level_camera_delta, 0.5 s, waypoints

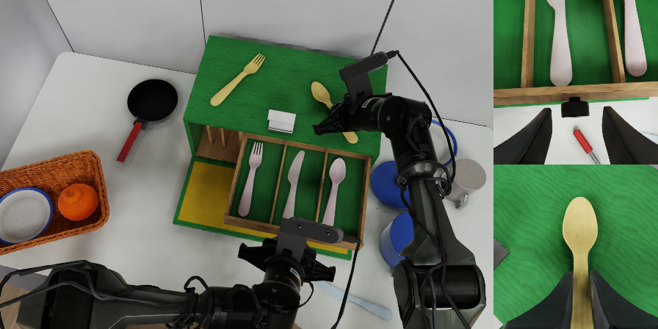R 179 754 473, -29 79 55, 90 2 44, 14. L 80 795 209, 19 77 61, 96 -3 -26, 41. Camera 990, 0 91 42, 100 0 0

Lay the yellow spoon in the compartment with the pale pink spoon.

R470475440493530496486 L475485490497509504502
